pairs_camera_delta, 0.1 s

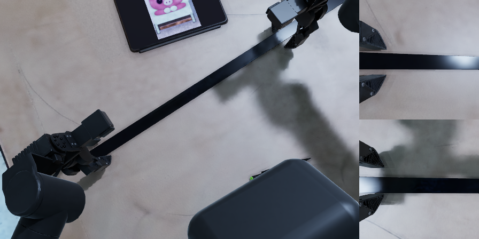R 254 -212 1111, -17 33 93, -56 -81 18, 46. L -186 74 1051, 29 2 96, 56 81 -19, 45. Camera 1059, 0 -22 -98

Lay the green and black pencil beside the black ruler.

R: position x=+0 y=+9 z=-30 rotation rx=+0.1 ry=-0.2 rz=+0.0 grip=+1 | L: position x=-1 y=-4 z=-16 rotation rx=+0.3 ry=-0.1 rz=+0.0 grip=+1
